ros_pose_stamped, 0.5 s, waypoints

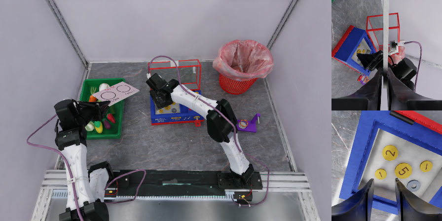R 354 59 92, 40 21 -89, 46 -89 0, 31. L 263 279 269, 88 -22 -42, 40 -11 91, 6. Camera -159 7 949, 49 3 -87, 1 -100 -3
right_pose: {position: {x: 0.3544, y: 0.0586, z: 0.0919}, orientation: {x: -0.945, y: -0.232, z: -0.225, w: 0.058}}
right_gripper: {position: 0.0314}
left_pose: {position: {x: 0.2629, y: 0.2792, z: 0.2686}, orientation: {x: 0.666, y: 0.516, z: 0.335, w: 0.422}}
left_gripper: {position: 0.0059}

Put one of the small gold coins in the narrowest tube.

right_pose: {position: {x: 0.3504, y: 0.0622, z: 0.0855}, orientation: {x: -0.945, y: -0.237, z: -0.220, w: 0.056}}
right_gripper: {position: 0.0310}
left_pose: {position: {x: 0.2629, y: 0.2791, z: 0.2685}, orientation: {x: 0.666, y: 0.516, z: 0.335, w: 0.422}}
left_gripper: {position: 0.0000}
